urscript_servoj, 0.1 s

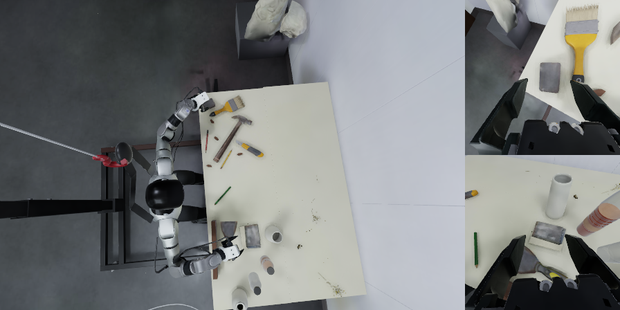R joints -13 -68 -31 -21 72 70 8, 304 -252 148, 78 25 -58, 31 -95 -1, 60. L joints -2 69 43 22 -21 59 -32, 201 512 73, 52 39 -76, 39 -90 -19, 68. Camera 283 -45 1360, 3 18 -98, 99 -11 1
servoj([-0.2337, -1.1917, -0.5477, -0.3673, 1.2541, 1.2258, 0.1417]) # right
rq_move(67) # right
servoj([-0.0360, 1.1961, 0.7434, 0.3877, -0.3711, 1.0376, -0.5534]) # left
rq_move(43) # left

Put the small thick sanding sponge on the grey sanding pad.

rq_move(70) # right
servoj([-0.0388, 1.1962, 0.7376, 0.3955, -0.3677, 1.0313, -0.5521]) # left
rq_move(47) # left
